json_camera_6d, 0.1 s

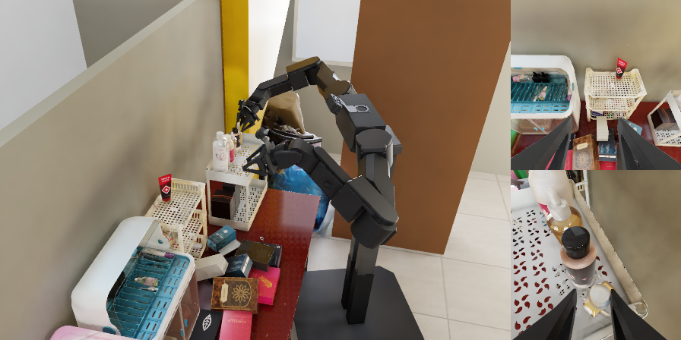R -73 -197 2236, -51 84 -19, -77 -35 53, 33. L -23 -18 1486, -88 23 42, 24 -55 80, 46. Camera 1459, 0 -83 -56
{"right": {"position": [-0.073, -0.197, 2.236], "rotation": [-0.375, -0.419, -0.827, -0.772, -0.352, 0.529], "gripper": 0.033}, "left": {"position": [-0.023, -0.018, 1.486], "rotation": [-0.411, -0.806, -0.426, 0.244, -0.547, 0.801], "gripper": 0.046}}

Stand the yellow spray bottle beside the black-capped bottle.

{"right": {"position": [-0.074, -0.199, 2.234], "rotation": [-0.364, -0.430, -0.826, -0.770, -0.360, 0.526], "gripper": 0.035}, "left": {"position": [-0.023, -0.018, 1.486], "rotation": [-0.410, -0.807, -0.426, 0.244, -0.547, 0.801], "gripper": 0.047}}
